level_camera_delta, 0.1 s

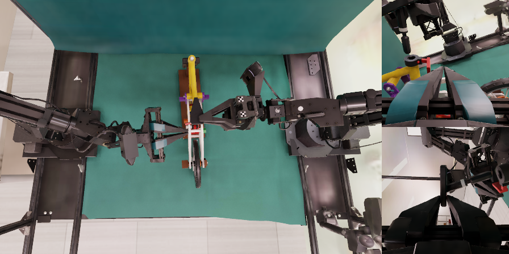R 37 435 118, -99 -2 -11, -2 100 4, 8. L -9 537 107, 100 0 7, 6 39 -92, 0. Camera 793, 2 97 22, 100 -2 0

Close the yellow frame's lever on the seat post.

R500513503499500498492 L500500500500500500500
